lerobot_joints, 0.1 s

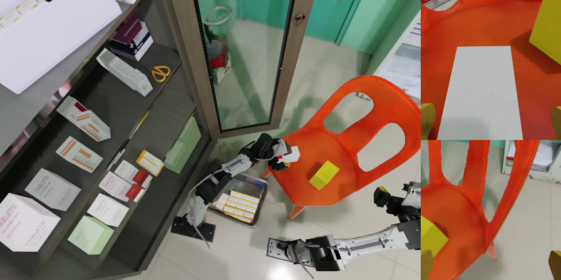R joints -65 90 96 -61 -47 -49, 267 -509 309, 83 -4 -55, -2 -100 4, 94. L joints -33 123 80 6 32 21, 423 -142 82, 29 -81 -51, -94 -34 1, 90. Camera -34 -8 1257, 36 19 -91, 22 -97 -11
{"right_j1.pos": -64.9, "right_j2.pos": 90.4, "right_j3.pos": 95.8, "right_j4.pos": -60.6, "right_j5.pos": -47.4, "right_j6.pos": -49.1, "right_grip.pos": 100, "left_j1.pos": -32.6, "left_j2.pos": 122.9, "left_j3.pos": 80.1, "left_j4.pos": 5.7, "left_j5.pos": 32.5, "left_j6.pos": 21.4, "left_grip.pos": 95}

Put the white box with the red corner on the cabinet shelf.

{"right_j1.pos": -64.9, "right_j2.pos": 90.4, "right_j3.pos": 95.8, "right_j4.pos": -60.6, "right_j5.pos": -47.4, "right_j6.pos": -49.1, "right_grip.pos": 100, "left_j1.pos": -32.5, "left_j2.pos": 123.1, "left_j3.pos": 80.4, "left_j4.pos": 5.5, "left_j5.pos": 31.4, "left_j6.pos": 20.4, "left_grip.pos": 95}
